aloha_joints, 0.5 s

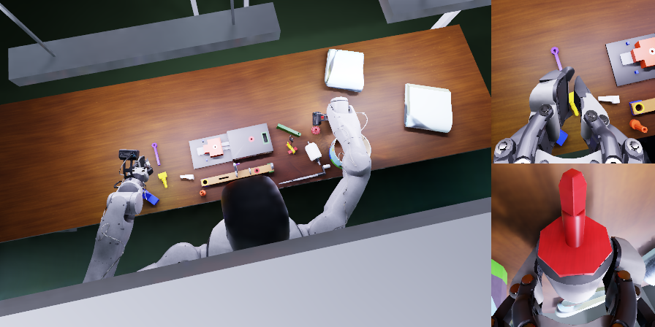R joints 2 -43 -22 -42 -68 -53 21, 544 -561 35, 20 -29 -94, 96 -15 25, 65. L joints 7 16 -16 -129 -6 12 -36, 421 373 294, 76 -15 -63, -20 -98 0, 0. Camera 63 16 1425, 23 -4 -97, -20 -98 -1
[0.120, 0.275, -0.283, -2.256, -0.102, 0.206, -0.631, 0.00, 0.043, -0.758, -0.385, -0.728, -1.188, -0.930, 0.364, 0.54]

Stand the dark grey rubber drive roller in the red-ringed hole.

[0.120, 0.275, -0.283, -2.256, -0.102, 0.206, -0.631, 0.00, 0.110, -0.722, -0.413, -0.788, -1.142, -0.951, 0.405, 0.38]
